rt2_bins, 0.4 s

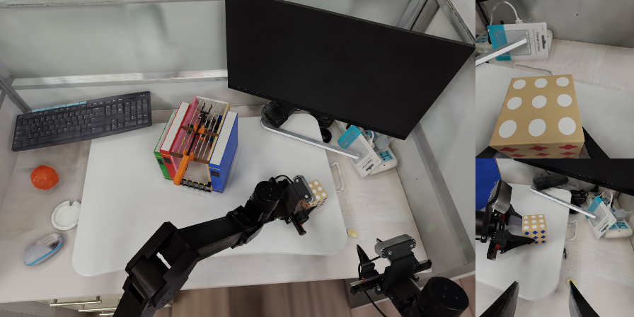R 205 -275 141, 88 20 -42, 22 -97 0, 46. L 372 -183 25, 35 -86 -38, -93 -38 -1, 56. Camera 38 24 851, 49 -2 -87, -4 -100 0

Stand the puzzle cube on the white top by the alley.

0 128 128 128 128 128 128 120 100 203 135 126 127 159 126
